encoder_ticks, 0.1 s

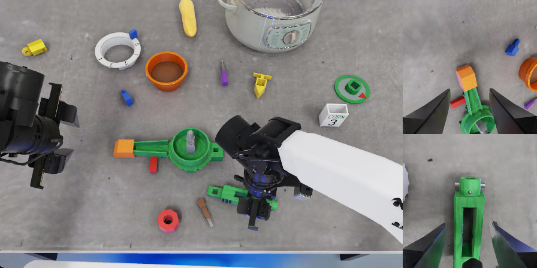R joints 44 96 64 -59 3 146, 211 -113 44, -1 -7 -100, -98 22 0, 45. L joints -14 66 60 -55 2 -92, 271 232 162, 41 -13 -90, 89 -16 42, 41. Camera 4 -1 706, 46 0 -89, 3 -100 2
2551,3140,2775,1379,2087,3711,45,1885,2802,2727,1418,2066,997,41

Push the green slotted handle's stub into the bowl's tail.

2545,3153,2762,1401,2082,3711,44,1885,2802,2727,1418,2066,997,42
